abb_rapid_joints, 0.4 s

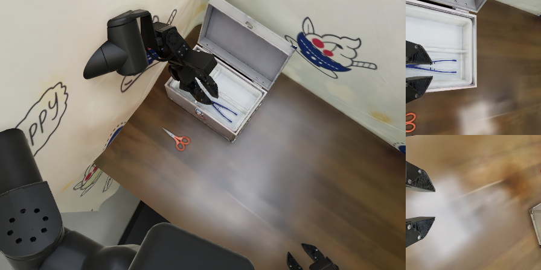R joints 26 -126 46 -143 -51 -13 -16, 194 -258 113, 29 44 -85, 85 -52 2, 39. L joints -66 56 -77 -96 26 18 -63, 448 147 150, -9 -60 -80, -99 13 1, 20. Camera 174 24 1085, 18 10 -98, 48 -88 0
T_ROB_R: MoveAbsJ [25.7,-125.5,46.2,-143.3,-50.9,-13.4,-16.0], vmax, fine, tool0;
T_ROB_R: g_MoveTo 39.3;
T_ROB_L: MoveAbsJ [-66.1,56.2,-77.0,-96.1,26.1,18.5,-63.4], vmax, fine, tool0;
T_ROB_L: g_MoveTo 19.9;

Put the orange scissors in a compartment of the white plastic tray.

T_ROB_R: g_MoveTo 40.0;
T_ROB_L: MoveAbsJ [-72.1,62.1,-82.9,-119.9,15.7,41.9,-63.5], vmax, fine, tool0;
T_ROB_L: g_MoveTo 30.9;
